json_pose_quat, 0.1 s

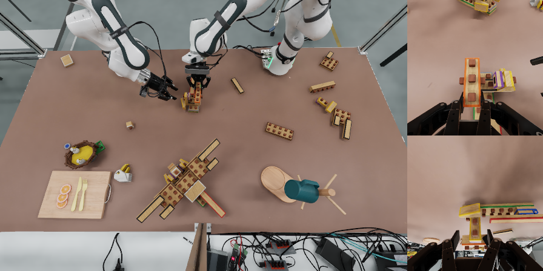R 279 -147 131, 6 71 -70, -100 8 0, 60. L 251 -16 111, 50 -4 -86, -8 -100 0, 32. Camera 827 28 939, -34 -2 -94, 0 100 -2
{"right": {"position": [0.279, -0.147, 0.131], "rotation": [0.283, -0.626, 0.678, 0.261], "gripper": 0.060}, "left": {"position": [0.251, -0.016, 0.111], "rotation": [0.011, 0.965, -0.038, 0.260], "gripper": 0.032}}

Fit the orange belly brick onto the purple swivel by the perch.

{"right": {"position": [0.278, -0.145, 0.129], "rotation": [0.282, -0.625, 0.679, 0.262], "gripper": 0.059}, "left": {"gripper": 0.000}}
